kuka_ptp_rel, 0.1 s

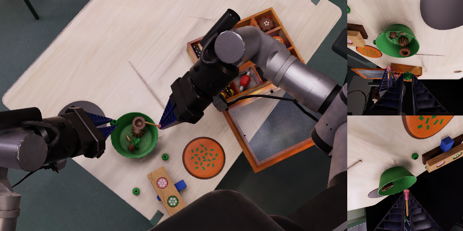R joints -35 -47 28 -76 -100 75 34, 365 -132 97, -8 68 -73, -89 27 36, 10. L joints -52 30 -32 -80 76 73 -44, 422 -25 139, 2 -60 -80, 100 9 -4, 17. Camera 136 -16 1105, 23 -14 -96, -54 -84 0

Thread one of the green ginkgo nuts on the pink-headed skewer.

R: PTP_REL {A1 2.94, A2 1.76, A3 -2.43, A4 0.38, A5 -2.35, A6 -2.61, A7 -3.35}
R: GRIP(0.0)
L: PTP_REL {A1 2.94, A2 -1.68, A3 3.34, A4 -0.37, A5 1.07, A6 -2.00, A7 -2.02}
L: GRIP(0.0)
